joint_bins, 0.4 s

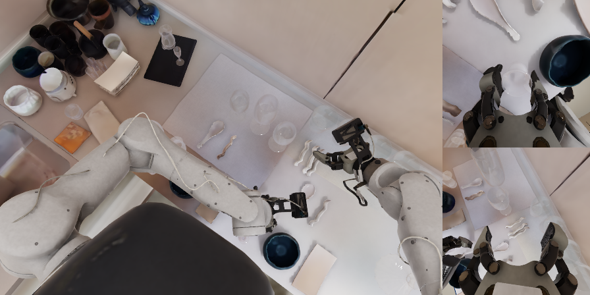R joints 35 -58 -58 -78 10 -34 1, 559 -124 200, 31 69 -65, 91 -41 0, 109. L joints 26 -82 -3 -99 36 38 -67, 319 -117 56, 26 -31 -91, -76 -65 0, 51. Camera 202 -4 955, 21 15 -97, 59 -81 0

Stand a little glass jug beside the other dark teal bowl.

128 128 128 128 128 128 128 232 128 128 128 128 128 128 128 152
